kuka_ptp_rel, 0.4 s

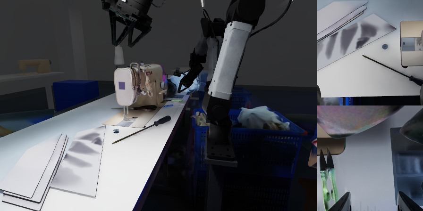R joints -70 101 60 -37 -35 -64, 207 -445 57, 60 4 -80, -2 -100 -6, 46. L joints 13 78 99 -84 6 12, 276 204 305, 46 0 -89, -1 -100 -1, 98. Camera 45 723 265, 24 -94 -25, -97 -25 0

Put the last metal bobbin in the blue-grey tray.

R: PTP_REL {A1 12.92, A2 -24.98, A3 -20.72, A4 1.45, A5 5.40, A6 17.03}
R: GRIP(45.6)
